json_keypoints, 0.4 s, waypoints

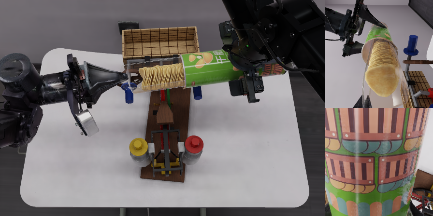R 374 -139 273, 34 6 -94, -93 -15 -34, 68. L 339 80 280, 18 -98 0, -1 0 -100, 2. Camera 2 0 866, 42 0 -91, 0 -100 0
{"right": {"points": [333.7, -146.0, 386.0, 414.9, -132.2, 288.2, 332.9, -145.9, 258.1]}, "left": {"points": [317.7, 197.8, 280.3, 338.7, 79.7, 269.6, 338.8, 79.7, 291.3]}}

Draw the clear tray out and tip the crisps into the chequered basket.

{"right": {"points": [340.8, -186.0, 385.2, 402.9, -175.2, 280.4, 359.4, -183.1, 264.4]}, "left": {"points": [312.4, 228.2, 280.3, 332.4, 109.9, 270.5, 332.6, 109.9, 290.5]}}
